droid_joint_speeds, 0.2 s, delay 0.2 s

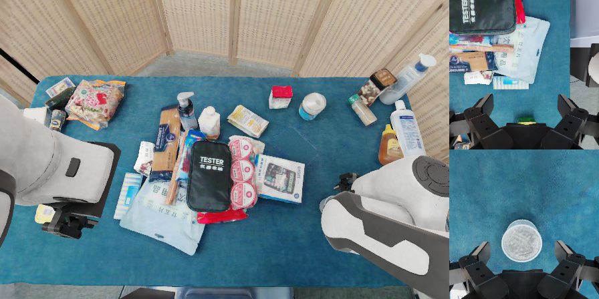R joints -1 6 -6 -155 2 162 36, 404 -296 63, 0 0 -100, -100 -1 0, 85. L joints 0 -40 -1 -155 0 113 44, 324 247 305, -3 1 -100, -100 0 3, 85. Camera 272 14 741, 36 4 -93, 11 -99 1

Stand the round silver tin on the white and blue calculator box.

[-0.01, 0.11, 0.02, 0.02, 0.04, 0.09, -0.03, 0.00, 0.00, 0.00, 0.00, 0.00, 0.00, 0.00, 0.00, 0.00]
